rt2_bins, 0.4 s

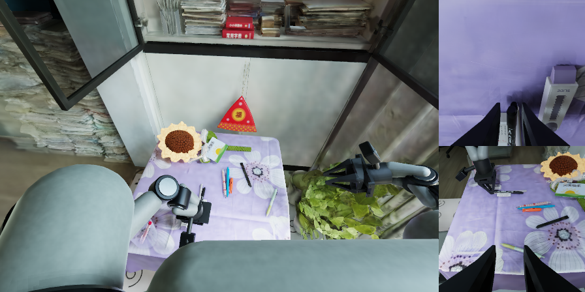R 386 -252 227, 15 91 -38, 99 -16 0, 26. L 363 137 20, 17 -2 -99, 15 99 1, 20. Base. Camera 63 62 692, 70 -1 -72, -1 -100 0

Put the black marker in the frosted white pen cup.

0 128 128 128 128 128 128 182 128 128 127 128 128 128 228 128 128 128
